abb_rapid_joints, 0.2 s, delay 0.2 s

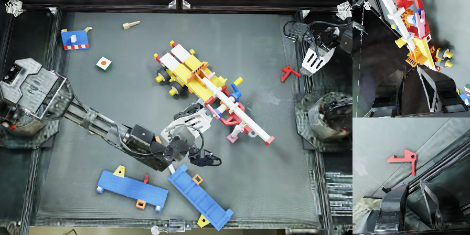R joints -76 -26 62 7 49 -41, 168 -408 54, 7 10 -99, 78 -62 -1, 18. L joints -23 29 -7 65 76 14, -8 -51 166, 79 -40 -47, -11 66 -74, 20. Camera -362 5 993, 35 0 -93, 1 -100 0
T_ROB_R: MoveAbsJ [-76.2,-26.3,62.1,6.6,49.1,-41.0], vmax, fine, tool0;
T_ROB_R: g_MoveTo 18.4;
T_ROB_L: MoveAbsJ [-22.9,29.2,-7.2,65.1,76.5,13.6], vmax, fine, tool0;
T_ROB_L: g_MoveTo 19.8;

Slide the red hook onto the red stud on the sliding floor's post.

T_ROB_R: MoveAbsJ [-75.7,-23.8,63.1,6.9,45.6,-41.2], vmax, fine, tool0;
T_ROB_R: g_MoveTo 19.2;
T_ROB_L: g_MoveTo 19.6;
